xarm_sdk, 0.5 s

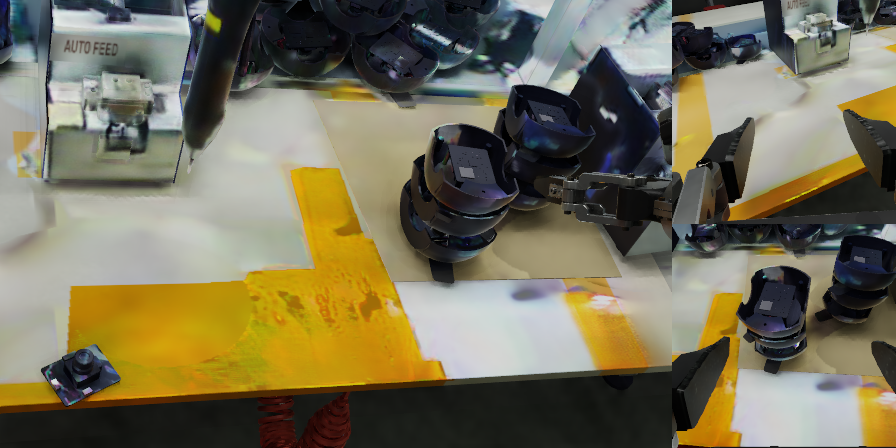R 504 -289 188, 76 7 -65, 6 -100 -5, 91. L 417 237 111, 90 -32 -30, -34 -94 -1, 57. Camera -5 216 737, 61 -35 -71, -23 -94 27
right.set_servo_cartesian([503.9, -289.0, 188.4, -176.0, -49.7, 0.4])
right.set_gripper_position(770)
left.set_servo_cartesian([416.9, 236.8, 111.0, -177.3, -72.2, -22.7])
left.set_gripper_position(484)

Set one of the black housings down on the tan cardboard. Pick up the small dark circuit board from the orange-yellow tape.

right.set_servo_cartesian([550.3, -273.0, 173.9, -178.9, -39.0, -3.2])
right.set_gripper_position(760)
left.set_servo_cartesian([411.7, 131.4, 58.0, -178.9, -72.0, -21.3])
left.set_gripper_position(474)
